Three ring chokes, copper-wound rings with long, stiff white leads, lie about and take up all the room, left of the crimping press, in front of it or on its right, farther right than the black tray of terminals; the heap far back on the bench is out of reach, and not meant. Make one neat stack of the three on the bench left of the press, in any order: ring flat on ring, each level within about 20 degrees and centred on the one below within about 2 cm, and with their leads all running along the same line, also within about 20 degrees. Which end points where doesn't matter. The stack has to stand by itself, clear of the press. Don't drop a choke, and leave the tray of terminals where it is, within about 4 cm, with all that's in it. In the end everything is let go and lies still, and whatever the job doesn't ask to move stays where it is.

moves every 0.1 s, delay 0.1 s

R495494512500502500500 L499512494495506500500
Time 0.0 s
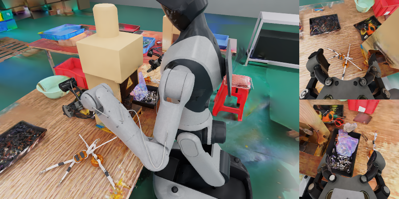C539 R496676566418556513513497599121e604668511 L411644415437559550561498579121e506653352

R491488524499504499500 L497523487491513499500
R489484531500505499500 L495530482489514499500e502475472
R488484533501505499500 L495529481489513500500e501472470
R489486533500505499500 L498533480488514499500
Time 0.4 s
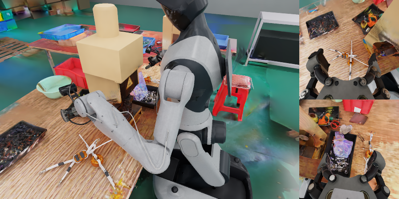C539 R493673575420558517519498598121e599669519 L410652411446565553574508567121e506648346

R489487533500506498500 L497533481489514500500
R491491533499507497500e489492535 L497532481489514501500
R491493534499506497500e493489535 L497532482489514501500e496486490
R494498535500506496500 L497531482489514502493e495485490
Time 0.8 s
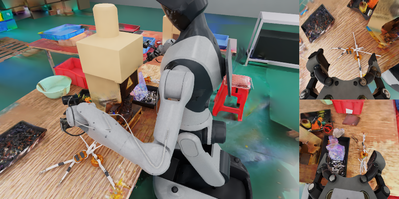C539 R490669589424561523528499596121e592668531 L409665404456573552587519546121e506642341

R495500535499508496500 L498532481489514502493
R497506534498509495500 L498532482490514502488
R498510533498508494500e495485527 L497530483490515503492e495486493
R501515529497508493495e500484526 L497528485491515504489e492468483
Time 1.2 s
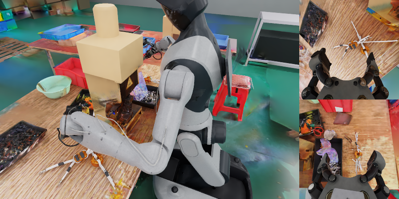C539 R488671602431566529539499592121e588664541 L408678396464579549593529522110e504638338

R504518527498508492495 L499530482490515504492
R505522522497507492500 L501532482490515505489
R506525518496507492500 L501530485491515505492
R508527515495507492500e499490513 L499527487492516505489e488481497
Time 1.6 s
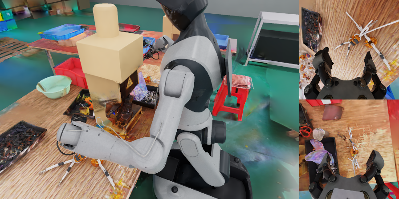C539 R490678612441574533548499588117e586660548 L407688391468582547593537500098e501629334

R508529512495507492500e500489513 L498525488493516505492e486479497
R510531511496506492500 L499525486493516505489
R509532507495506492500 L500524490494516505492
R509532504494506492500 L499521493495516506489
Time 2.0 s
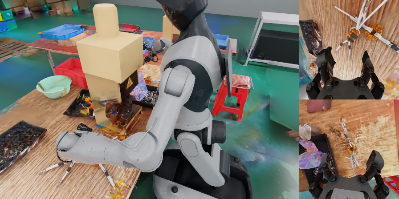C539 R494692617455583533557499582117e585657552 L407700386472584546585544471083e496623334

R508532501494505492500e495494508 L498519496496517506492
R505519500496503495500e500492509 L499512498497510503495
R505517500497502495500 L499509500498508502494
R505518499497502495500 L498508501499510503495e491499505
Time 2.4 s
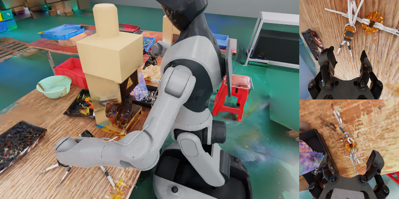C539 R497703617465589529562499578117e583656554 L406706384475585546574548452073e493624336

R505521496496502495500 L499510500498510503500e492500505
R502512497497501498500 L499506499498506502500
R501510498498501499500e501494506 L499503502500505501500
R500510497498501498500e502493507 L500504503500506501500
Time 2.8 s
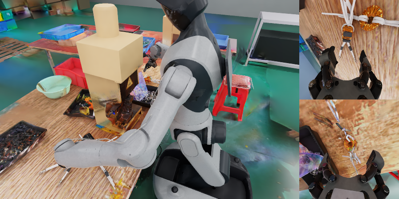C539 R498708617470592526563499577117e581656555 L406709384477585547566549444070e491624337

R503510499499500497500 L499504502499505501500
R501508499499500498500 L499503502500504501500
R501507499 L499502502500503501500
R500506499499501499500 L500503501500503501500
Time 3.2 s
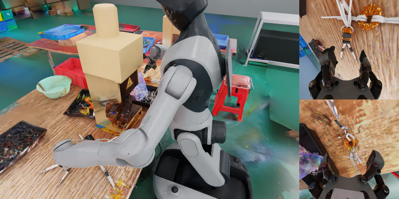C539 R499712616473593524564499577117e581654556 L406711385479585548561550438070e490625339

R500506498e501495505 L500502502500504501500
R500506498498500499500e501494505 L500502501499503501500
R503505501 L499501502500502501500
R501502501 L500501502
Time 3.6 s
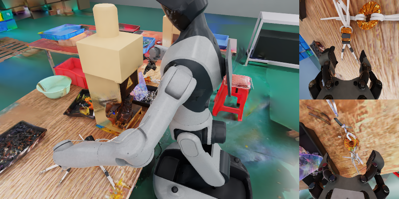C539 R499715615474594523564500577117e581653557 L406711385480585548558550435070e489625339

hold
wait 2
R498515503500497500500 L498509509
R496529507500494500500 L495517518
R498528504499496499500 L496516518
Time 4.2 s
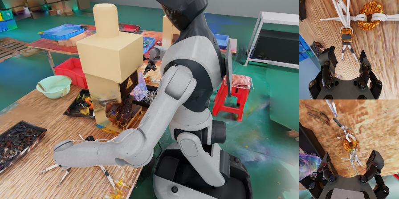C539 R498719616473594522562499579117e580653558 L405714387480585549557551435070e488627341

R498524502 L496514514501500500494
R497525502500499501500 L495516511500499500494
R499526499 L496518511
R500523498 L496516510
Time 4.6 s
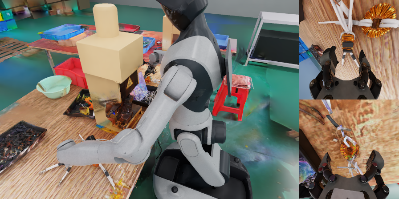C539 R498729618472594521559500581117e576655557 L404721393480585549557551435065e486633346

R499519498 L496513508
R499517498 L496512508
R499510499500499499460 L497507504500500500460
R499504499500499499460 L499502501500500500460
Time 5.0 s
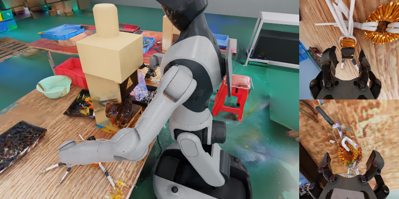C539 R498736618472594521559500581110e573656555 L402726396481585549557551435058e484636351

R499500499500500500460 L499500499500500500460
R499500499500500500460 L500501499500500500462
R499501499500500500460 L500501499500500500462
R500501499500500500460 L500501499500500500462
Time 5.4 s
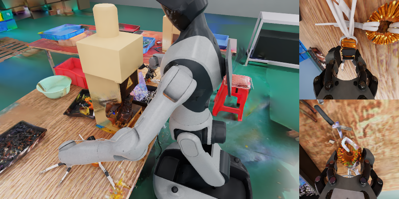C539 R498737618473594521559499581074e573656555 L402726397480585550557551435039e483636351

R499501499500500500460
R499493499 L500493499
R499485499 L500485499
R499472501 L499472500
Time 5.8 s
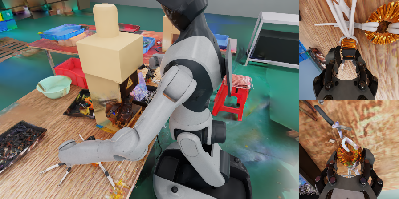C539 R498736616474594520559499581074e573656555 L403726396481585549557550435039e484636350

R498460506 L495460503
R498471507 L494470504502500503490
R498487506 L495486503
R500496503 L498495502
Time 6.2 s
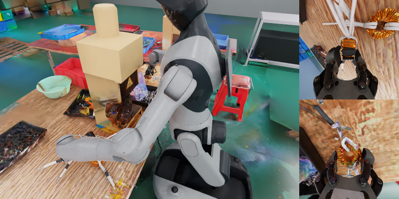C539 R498727617473594520558499581074e577654557 L403717396481585548557550435039e485632346

R499496503 L497493503
R498495503 L497493503
R498495504 L497494502
R498495503 L498497501
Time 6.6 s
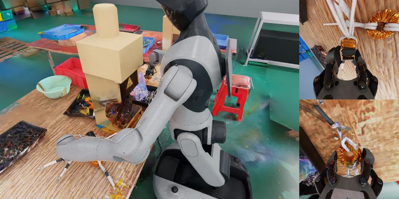C539 R498727617474594520558499581074e577654557 L403716396480585549557550435039e485631346

R499497502 L498498501
R499498501 L499498501
hold
hold
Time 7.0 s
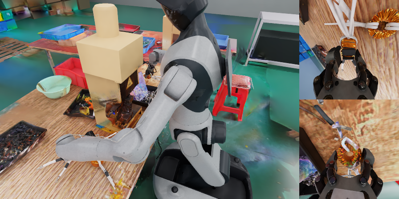C539 R498726617473594520558499581074e577654557 L402715397480585549557551436039e486631345

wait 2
R514495501500499501490 L501498496500496501490
R528491502499498500490 L501495494500492502490
R538490504500497499490 L502494492499490502490
R539495502500496499490 L504495492499490502490
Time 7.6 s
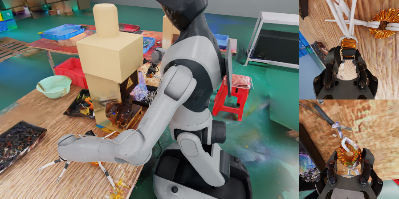C539 R504723617471594519557501582074e584653557 L402714395474584547561552440039e488630343

R540499500500496499490 L505496492500491502490
R542501499500496498490 L505497492500491502490
R528502500 L503498494499494502490
R527502499500498499490 L503498495499494502490
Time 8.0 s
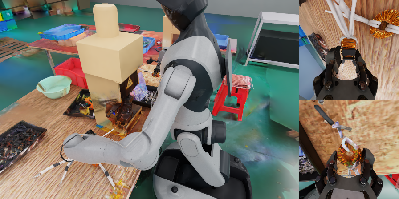C539 R517722617471594517553501585074e595649557 L403712392466583543567554449039e493629339

R531501496500496500490 L503497493500492502490
R541502496500496499490 L504497491500491502490
R528503497499497499490 L503499494499494502490
R527503495499497499490 L503499495499495502490
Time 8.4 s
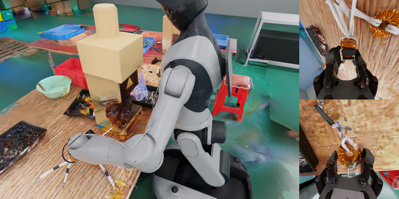C539 R530722616470594516548500588074e606646554 L404711389458582538571556457039e497628335

R532502491500495500490 L503498493500492502490
R540504490500495499490 L503497490499490503490
R528505492499497498490 L503499494499494502490
R526504489499496499490 L504499495499495501490
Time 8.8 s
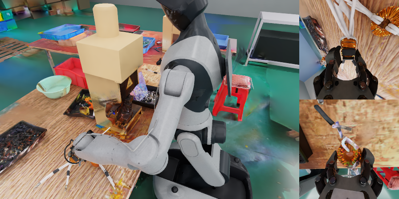C539 R541722614469594514542500591074e614643549 L405710386452581532573558464039e500627333

R529501484499493500490 L502498492499492503490
R537503480499493499490 L502497491499491503490
R526504487500496499490e515499483 L503499494499495501490
R520502482500495499490 L503499494499494502490
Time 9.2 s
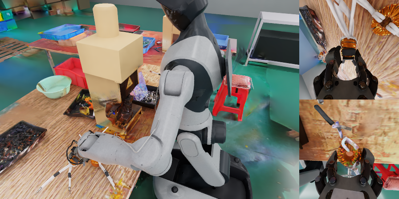C539 R551722608468594511533501594074e621641544 L406709383446580526575559472039e503626332

R519500473499491500490 L502498492499491503490
R524501467499490499490 L504499491499491503490
R519503479500495499490 L504500496499495502490
R511501476499494499490 L503501495499494502490
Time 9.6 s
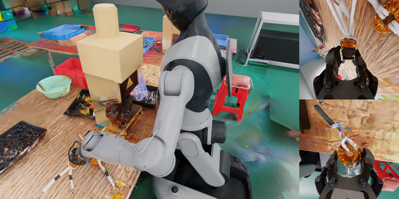C539 R557721599467594507521500598074e627639536 L407709380441579519576562479039e506626331

R506498468499491500490 L503499493499491503490
R506499461500490500490 L504500491499490502490e505500498
R507501475500495499490 L503500496500495501490e502498499
R503500475499495499490 L503500495498495502490
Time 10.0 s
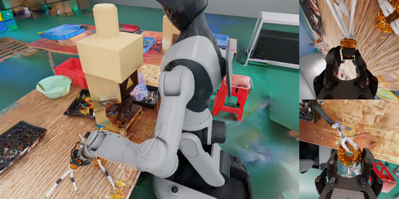C539 R558720588466594504510500599074e631637531 L408708377437577511576564488039e508627331

R498499468499492500490 L503500491498492503490
R496499460499490500490 L504500491499491503490
R500501473499495500490 L503500495499494501490
R498500474499495500490 L503500495499494501490
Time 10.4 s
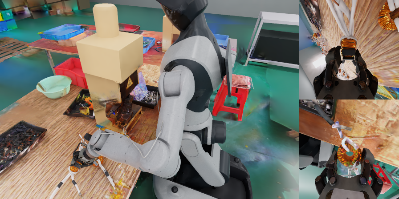C539 R557719576466594500499500600074e634635526 L409709374434575502575566495039e510629331

R495500469500493499490 L502499493499492503490
R490499461499492500490 L503500491498490503490
R495500474499495500490e504493498 L503501495499494502490
R495500475499495499490e503493500 L502500496499495502490
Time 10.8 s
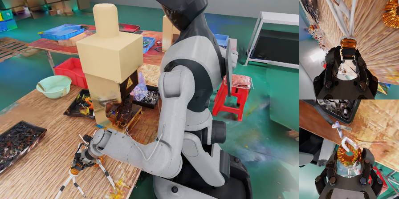C539 R553718566466594498490499600074e635634523 L410709371433574494574568502039e512631332

R493500470500493499490 L503500493498492502490
R488499462499491500490 L504500491498490503490
R494500475499495500490 L502499497499494502490
R493500475499495499490 L503501496498495501490
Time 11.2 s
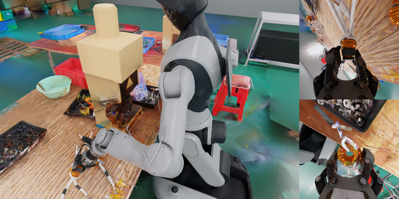C539 R549717554466594494480499598074e636633522 L412709368432571484571570509039e513635333

R490500470499494499490 L503501493498492502490
R485499462498492500490 L504501492498491503490
R491499476499495500490 L502501496498494502490
R491499476499495500490 L502501495498494501490
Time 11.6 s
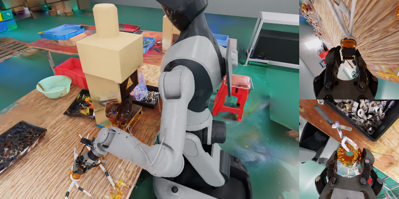C539 R545717543467594491472500596074e636634523 L413709365432569475568572515039e515638335

R488500471500494500490 L502501492498492502490
R483499463499492501490 L503502490497491503490
R489499476499495500490 L503502495498494501490
R490499476499495500490 L503502495498494501490
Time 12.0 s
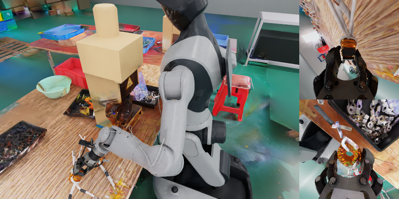C539 R539717533468594488464499593074e634636524 L414709362434567466564574521039e515642338

R487500471500494500490 L503501492497492502490
R483499462499492500490 L504503490497491502490
R488499476499494500490 L502502494498494501490
R488499476499494501490 L502502494498494501490
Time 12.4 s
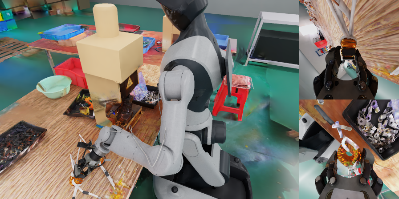C539 R534716523469594486457499590074e630641527 L415710359437565457560576526039e515645340

R486500471500494500490e487518499 L503502492497492502490
R483499462498493500490e483523498 L504503491496490502490
R487498475498495501490 L502502495498494501490
R487499476499495501490 L502502496498495501490
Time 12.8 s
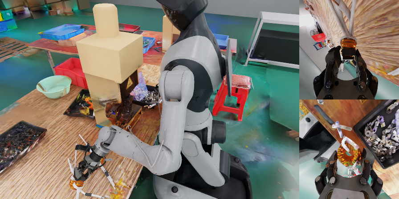C539 R529716513471594483449499586074e625647528 L417711356441562448555578531039e515649344

R485501471500494500490 L503503492497492501490
R482500462498493500490 L504504491496490501490e501516517
R488500475499495500490 L502502495497494501490e503513514
R487501475499495501490 L502503495498494501490
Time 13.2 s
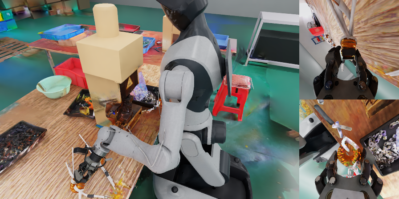C539 R523716502472594481442499582074e618655527 L418712353446560440551579534039e515653348

R486503470499494500490e478518499 L503503491497492502490
R482502462498493500490e472521497 L504504491497490501490
R488501476499495500490 L502503495497494500490e502512516
R487502475499495500490 L501503496497495501490e503513518
